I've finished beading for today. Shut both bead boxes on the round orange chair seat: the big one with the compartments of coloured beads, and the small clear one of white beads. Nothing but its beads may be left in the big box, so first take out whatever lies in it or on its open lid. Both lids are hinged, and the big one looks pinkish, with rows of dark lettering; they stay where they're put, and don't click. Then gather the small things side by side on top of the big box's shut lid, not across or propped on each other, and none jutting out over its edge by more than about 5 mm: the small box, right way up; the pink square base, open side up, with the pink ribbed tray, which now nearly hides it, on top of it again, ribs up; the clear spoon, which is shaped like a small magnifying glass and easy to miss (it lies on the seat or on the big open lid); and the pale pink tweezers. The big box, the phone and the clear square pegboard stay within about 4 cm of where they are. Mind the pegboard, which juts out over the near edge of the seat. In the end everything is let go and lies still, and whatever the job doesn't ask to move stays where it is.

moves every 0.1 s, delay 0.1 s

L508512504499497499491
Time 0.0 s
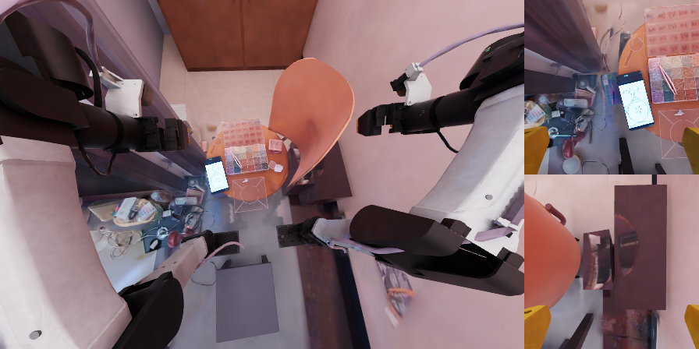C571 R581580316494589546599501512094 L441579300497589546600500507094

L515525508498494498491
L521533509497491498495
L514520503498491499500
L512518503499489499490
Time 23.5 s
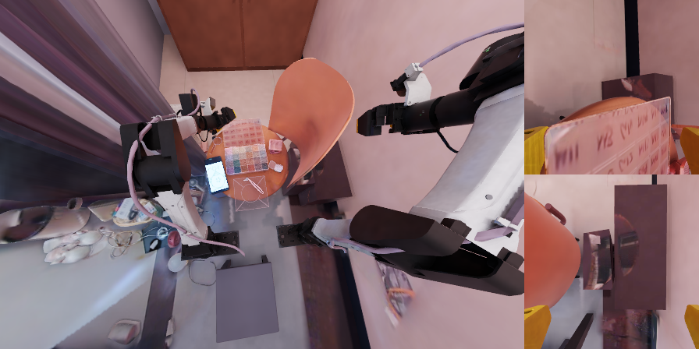C571 R581580316494589546599501512094 L468645365561556556567426500091

L510507497497498501500
L507508495497498501500
L506508495497498501500
L505508495497498501500
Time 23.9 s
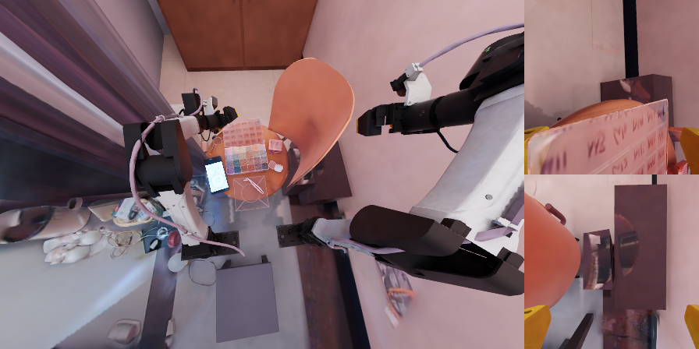C571 R581580316494589546599501512094 L469645365561556556567426500091

L506508495497498501500
L505508495497498501500
L505508495497498501500
L506508495498498501500
L506508494498499501500
L506508494497499501500
L505508494497499501500
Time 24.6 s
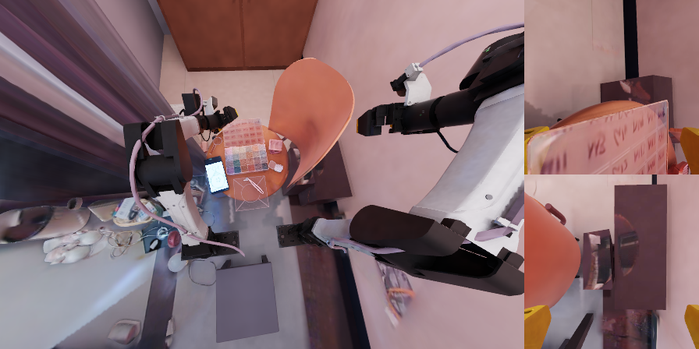C571 R581580316494589546599501512094 L469645366561556557567426500091

L505508494497499501500
L506508494497499501500
L506508494497499501500
L506508494497499501500
L506508494497499501500
L506508494497499501500
L504506495497499501500
L503504496
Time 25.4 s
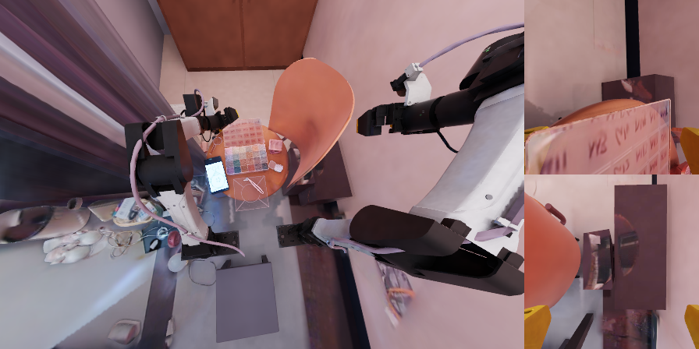C571 R581580316494589546599501512094 L470646365560557556568427501091

L504503496
L504503495
L504502495
L504502495
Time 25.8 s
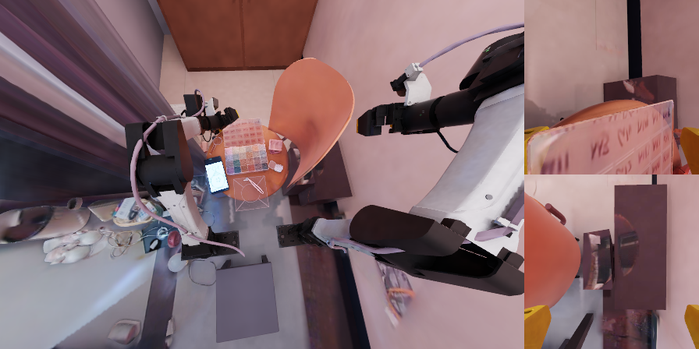C571 R581580316494589546599501512094 L470646365559557557569428501091

L504502495
L504502495
L503493494505499495500
L503483492512499491500
L503474488515500487500
L503467486516502484500
L504462483517506483500
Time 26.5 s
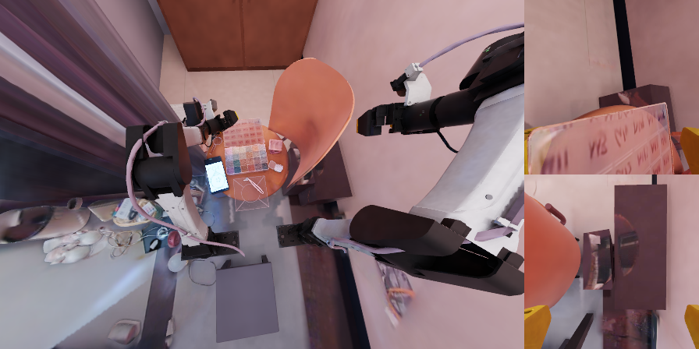C571 R581580316494589546599501512094 L470644364560542568565425489091

L504459481518508484500
L503457480520510488500
L499457480520510492500
L500461477520511498500
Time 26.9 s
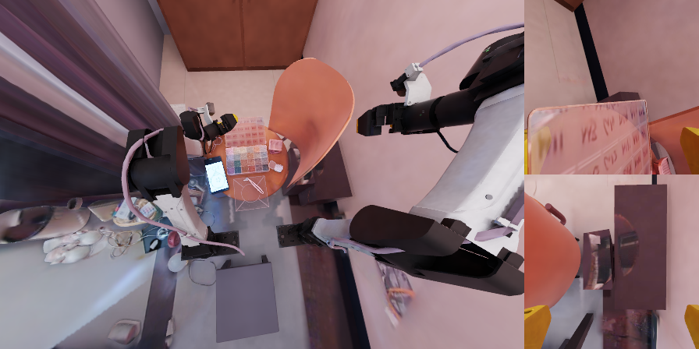C571 R581580316494589546599501512094 L472636358569519570554422468091

L501464475521512503500
L501465474524513506500
L500464474527513508500
L500467473526513511500
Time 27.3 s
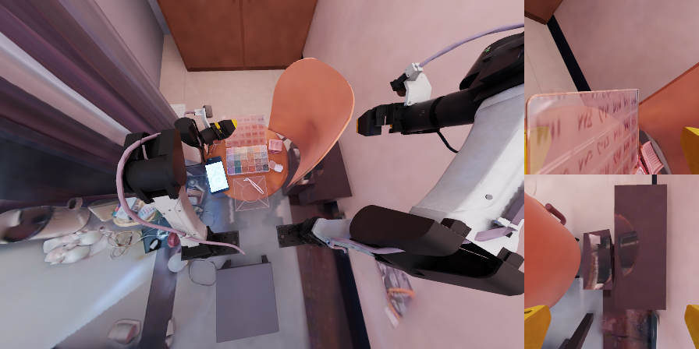C571 R581580316494589546599501512094 L473630351576507565551431449091

L500469472526512513500
L500472470526512517500
L500476469525511520500
L500478469526511522500
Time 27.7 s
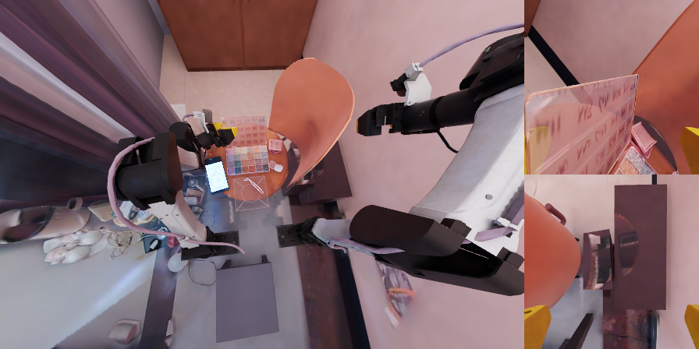C571 R581580316494589546599501512094 L474627342581508557551444435091

L500478469530512524500
L500479470532513524500
L500478470535513524500
L500483467531512526500
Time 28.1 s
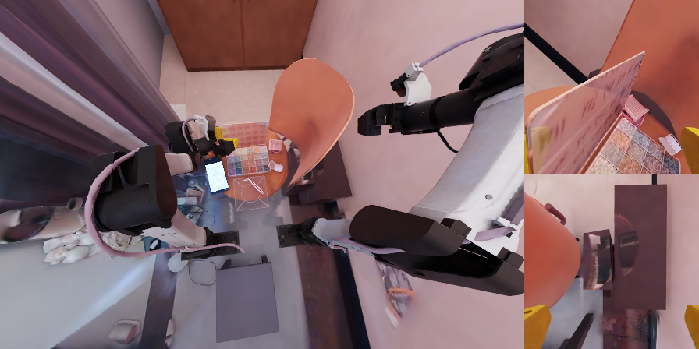C571 R581580316494589546599501512094 L476627331585518549552461424091

L501487463526511528500
L498485478527508523500
L497488483527507525500
L498497475517506526500
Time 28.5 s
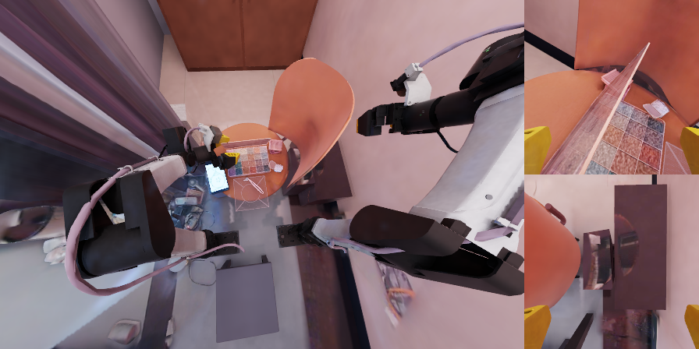C571 R581580316494589546599501512094 L478626319586530542549478416091

L497497481514504521500
L497502483513503522500
L500512478506502522500
L501512479503501518500
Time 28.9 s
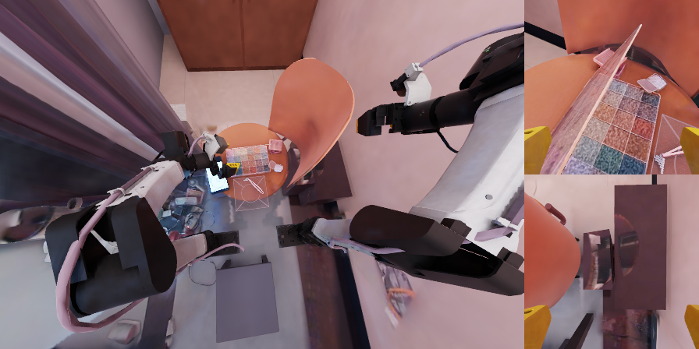C571 R581580316494589546599501512094 L479629309580545540550490414091

L500514482502499518500
L500519479499497519500
L500518480498497517500
L499522487494493513500
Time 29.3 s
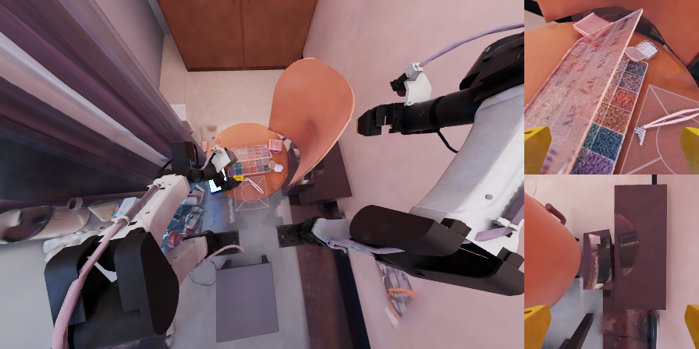C571 R581580316494589546599501512094 L481635300571559538550496413091

L498525493492489510500
L499526495491488507500
L498521499493488505500
L497516502495489504500
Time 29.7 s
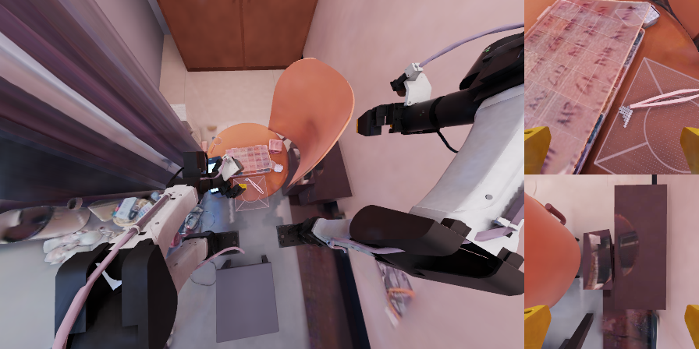C571 R581580316494589546599501512094 L482644296562569537557493418091

L497514503495491502500
L496511503496493502500
L497509503497495501500
L498507504499496501500
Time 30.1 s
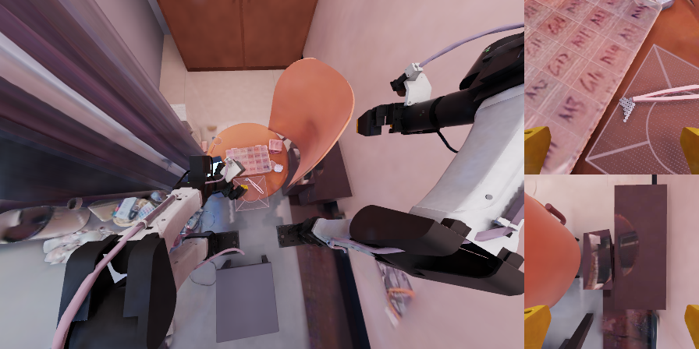C571 R581580316494589546599501512094 L482649295558572537562490422091

L498507504500497501500
L498509503499497501500
L497511501497496501500
L497511499496496501500
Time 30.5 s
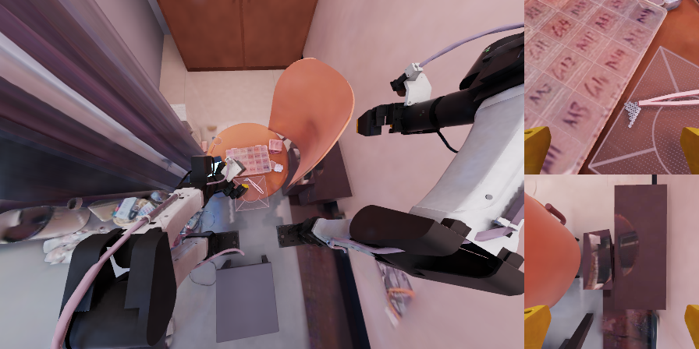C571 R581580316494589546599501512094 L483649297558571540563492423091

L496511497496496501500
L496510496495497501500
L496510495495497501500
L496510496495497501500
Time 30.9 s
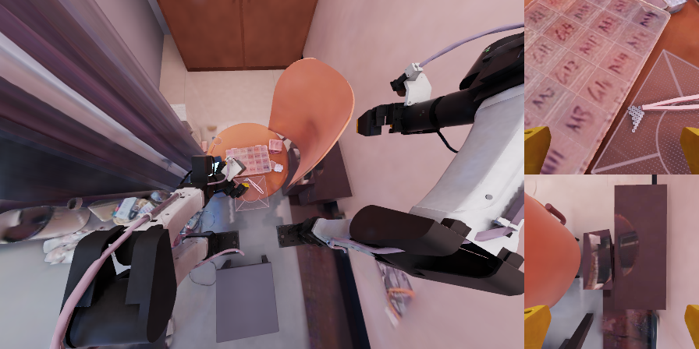C571 R581580316494589546599501512094 L483650298558570541563492423091

L496510495495497501500
L496510495495497501500
L496510495495497502500
L496510495495497501500
L496496496499497501500
L496483496504497501500
L496469498509497502500
L497458505515498502500
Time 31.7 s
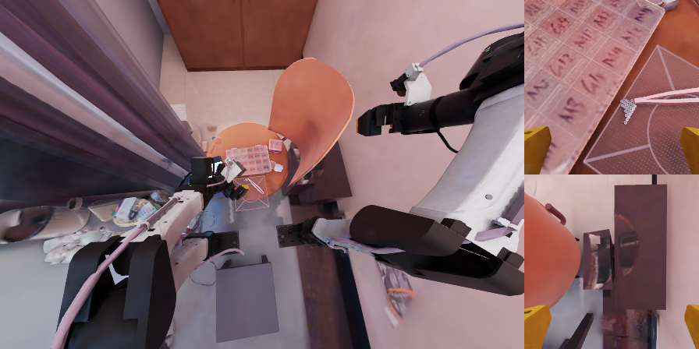C571 R581580316494589546599501512094 L482647295557571542565493424091

L498467508502485492500
L498481507485473481500
L498492505471462472500
L498493505466457468500
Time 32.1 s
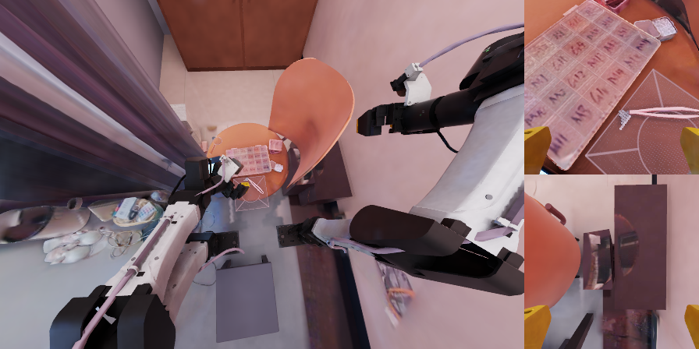C571 R581580316494589546599501512094 L483640295557567548576479439091

L498493506465455466500
L497493506464454466500
L497493506463453465500
L498493506463452465500
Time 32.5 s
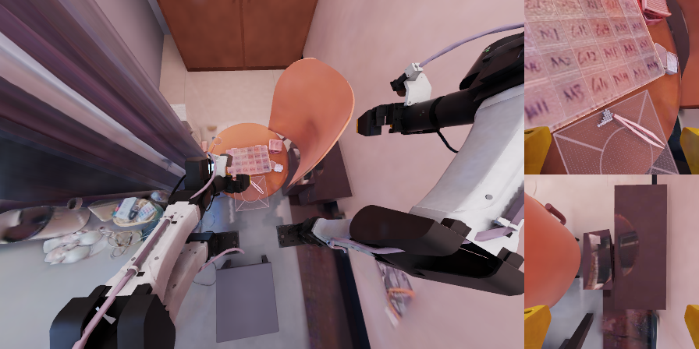C571 R581580316494589546599501512094 L483640295557567548579440490091

L498493506462452464500
L497493506462452464500
L497493506463452465500
L497493506463452465500
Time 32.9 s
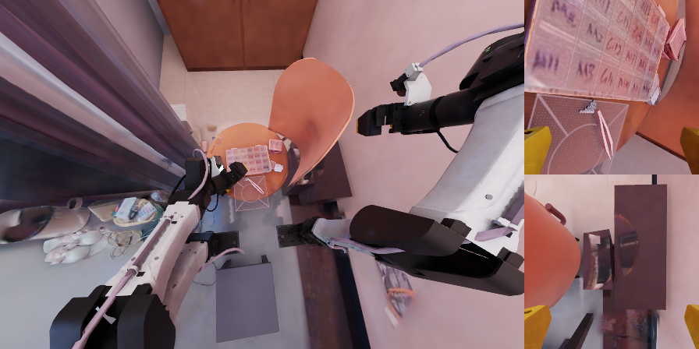C571 R581580316494589546599501512094 L483640295556567549546426548091

L511494510469465480500
L525494514475479495500
L521491518486489502500
L519487526493491508495
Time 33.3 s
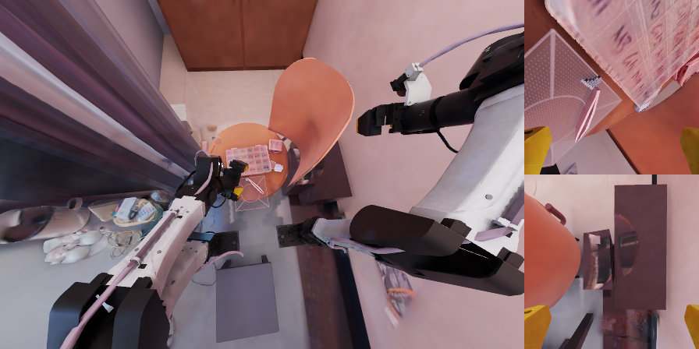C571 R581580316494589546599501512094 L491641295555574538523443579091

L523490525491494512495
L519491523494495510493
L521489527496495511492
L525491525494496513492
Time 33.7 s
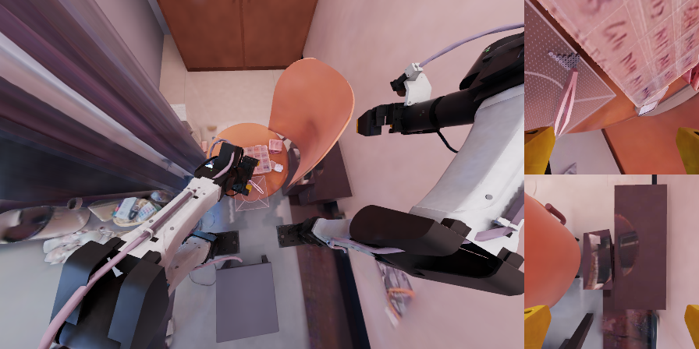C571 R581580316494589546599501512094 L499641297546585527528457586082

L522490524496497510500
L524490526497497510493
L527490525494497512494
L524491524497498509500
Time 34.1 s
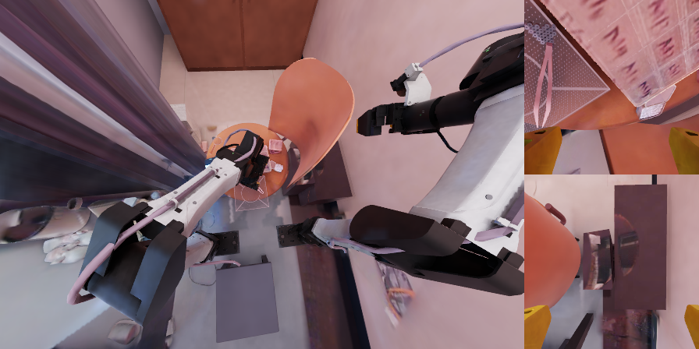C571 R581580316494589546599501512094 L508641300534593514535474590073

L527490526497498509494
L529491524493499511495
L527492524496499508500
L527495524497499508494
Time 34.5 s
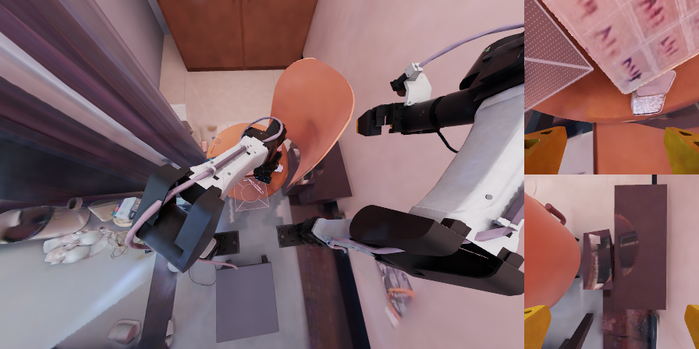C571 R581580316494589546599501512094 L519641304524597503539488591068

L524497521495499509495
L524499521497500508500
L515506518500499504500
L506509514503499502500
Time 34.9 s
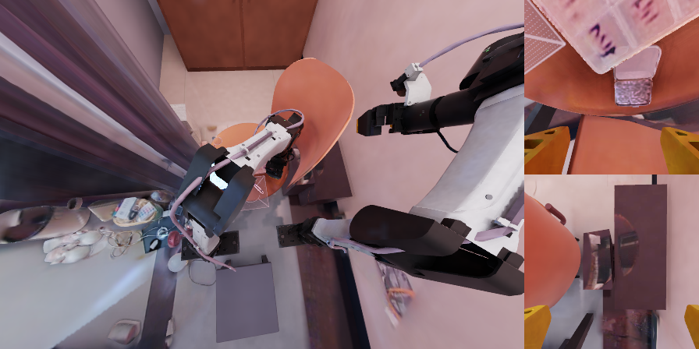C571 R581580316494589546599501512094 L525643306515599494541499591063

L503510513503498501500
L502510512504499500500
L501511510503499501500
L500511507
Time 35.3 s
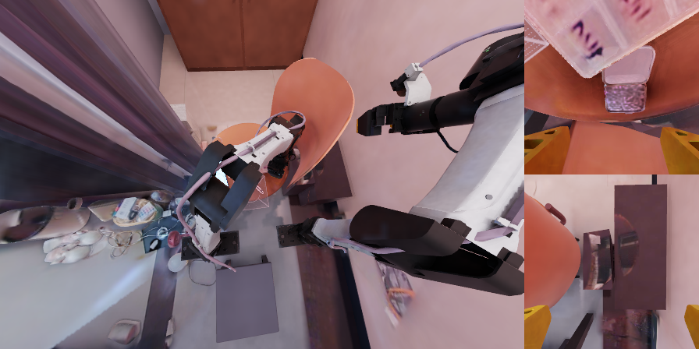C571 R581580316494589546599501512094 L526645308516599495540498591063

L499512506
L499513506
L498512506
L498510505
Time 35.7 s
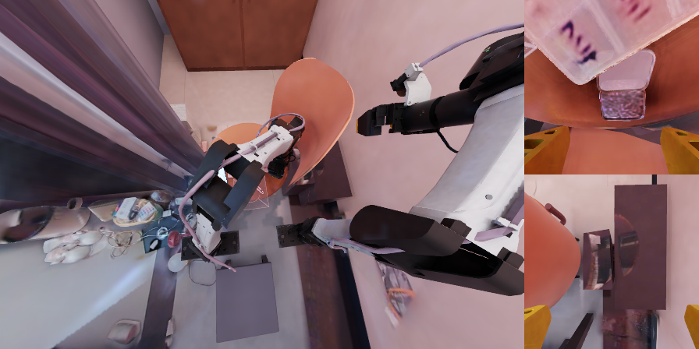C571 R581580316494589546599501512094 L527648308515599495540498592063

L498507505
L498504506
L498504506
L498504506
L498504506
L498503506
L498503507
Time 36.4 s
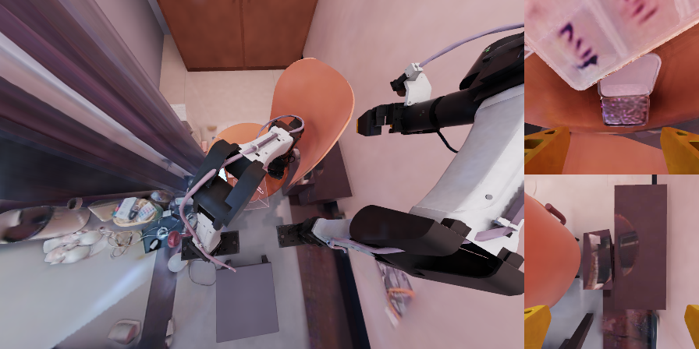C571 R581580316494589546599501512094 L527649308515599495540498592063

L498502506
L499502505
L499501505
L499501505
L499501505
L499501505
L499501505
L499501505
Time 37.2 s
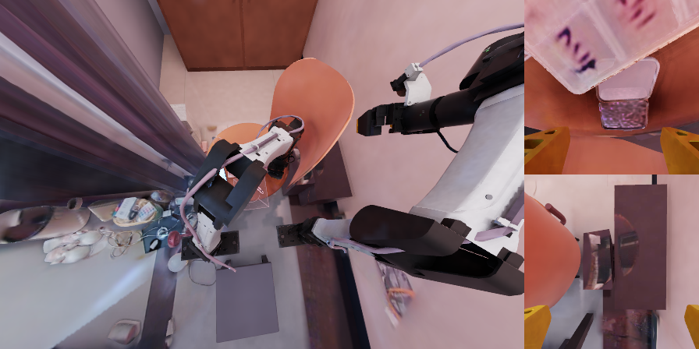C571 R581580316494589546599501512094 L526650308514599496540498592063

L500500504
L500499504
L500499504
L500498504
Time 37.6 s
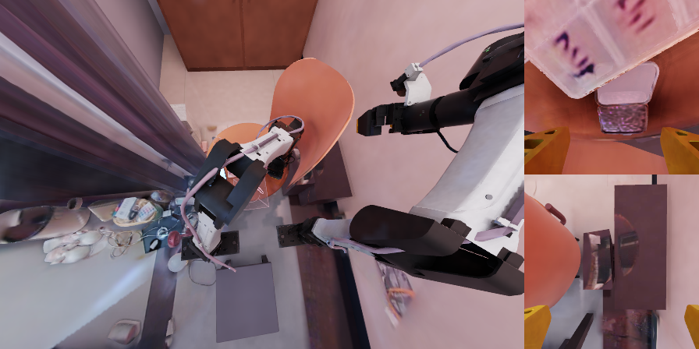C571 R581580316494589546599501512094 L526651308513599496540498592063

L501498504
L501498503
L501498503
L500498504
L500498504
L501498503
L500501505
L499503506
L498506506
L498507505
L498508504
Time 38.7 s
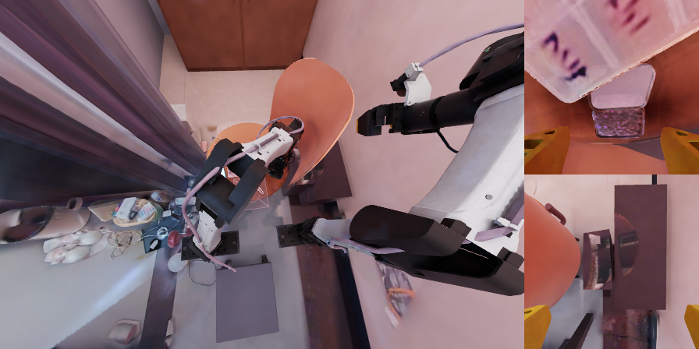C571 R581580316494589546599501512094 L527652309514599497540497592063

L497506503
L496508502
L496509501498500501500
L496508501
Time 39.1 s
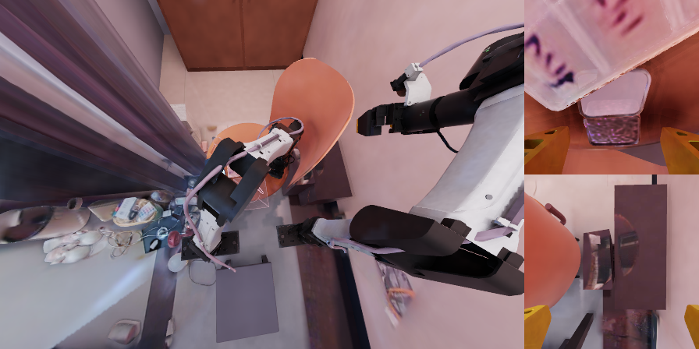C571 R581580316494589546599501512094 L527654310514599497540497592063

L496508501
L497507502
L497505503
L497508502499500501500
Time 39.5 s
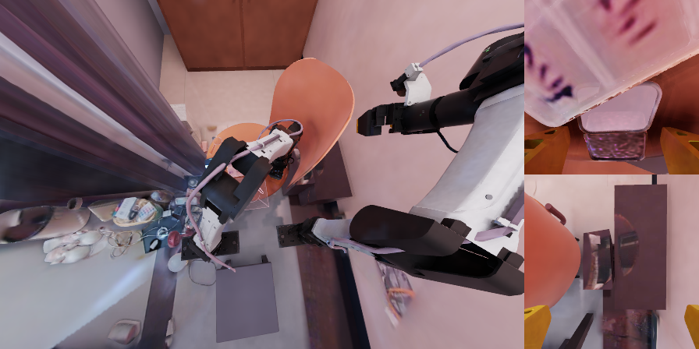C571 R581580316494589546599501512094 L527656309513599495540499592063

L500500500500500500500
hold
L499499500
L498498501
L498498501
L498497501
L498497501
L498497501500500500495
L498497501500500500495
L498497501500500500492
L498497501500500500492
L498497501500500500492
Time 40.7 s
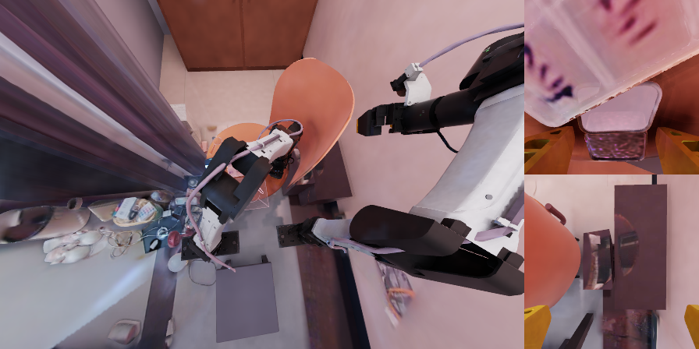C571 R581580316494589546599501512094 L527656309513599495540499592053

L499497501500500500492
L500497501501500500492
L500497501501500500492
L500497501501500500492
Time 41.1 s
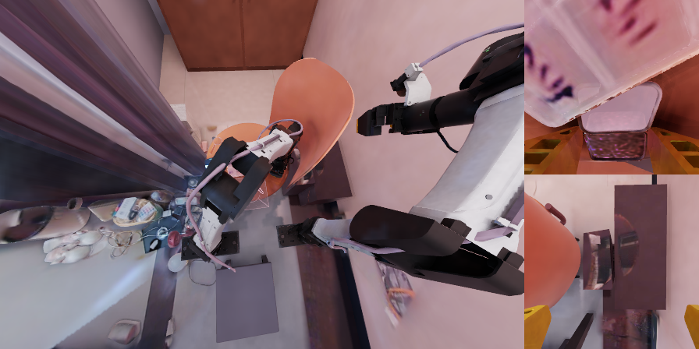C571 R581580316494589546599501512094 L527656309513599496540499592042

L500497501500500499492
L500497501500500499492
L501497501500500499492
L501497501500500499495
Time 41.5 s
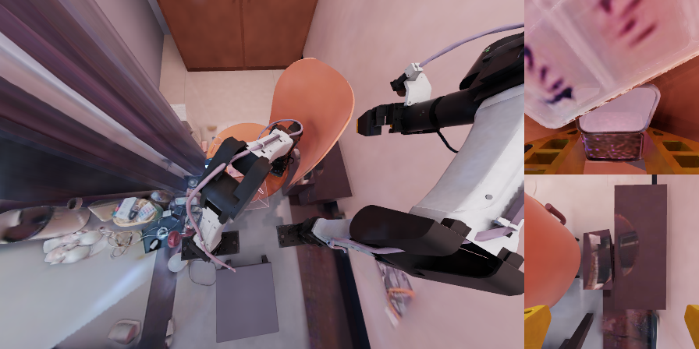C571 R581580316494589546599501512094 L527656309513599496540499592036

L501497501500500499495
L505495501500500499506
L508494502
L511494503
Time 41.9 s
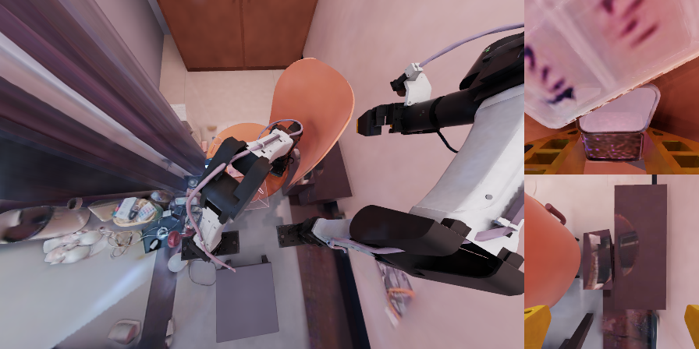C571 R581580316494589546599501512094 L526656309512599495540500592036

L510495505
L512497503
L512498502
L514497502
